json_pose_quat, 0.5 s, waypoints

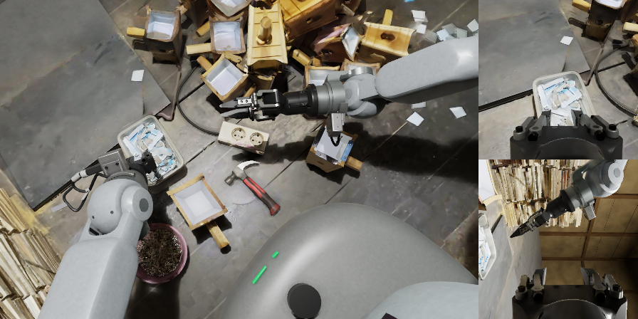R 468 -175 299, 65 76 2, -3 0 100, 54. L 581 19 166, 46 -27 -85, -46 -89 3, 31. Camera 262 9 1012, 15 -17 -97, -74 -68 0
{"right": {"position": [0.468, -0.175, 0.299], "rotation": [0.258, 0.236, 0.659, 0.666], "gripper": 0.054}, "left": {"position": [0.581, 0.019, 0.166], "rotation": [0.080, 0.935, -0.224, 0.264], "gripper": 0.031}}

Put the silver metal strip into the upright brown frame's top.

{"right": {"gripper": 0.055}, "left": {"position": [0.637, -0.003, 0.076], "rotation": [0.066, 0.936, -0.255, 0.235], "gripper": 0.030}}
